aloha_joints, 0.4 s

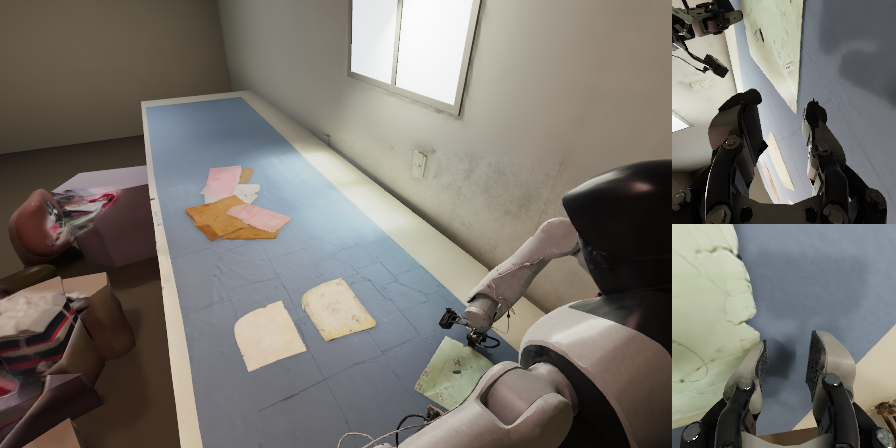R joints 27 -97 -65 -95 67 34 24, 365 -122 18, 12 -24 -96, 43 -86 27, 34. L joints 94 -4 -29 -119 150 29 -4, 190 196 65, 45 -77 -45, -22 39 -89, 33. Camera -166 680 1077, 76 -35 -55, -42 -91 0
[1.645, -0.073, -0.505, -2.080, 2.624, 0.500, -0.068, 0.27, 0.473, -1.693, -1.126, -1.658, 1.162, 0.597, 0.411, 0.29]

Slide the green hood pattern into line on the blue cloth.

[1.645, -0.073, -0.505, -2.080, 2.624, 0.500, -0.068, 0.28, 0.451, -1.696, -1.085, -1.651, 1.150, 0.629, 0.419, 0.30]
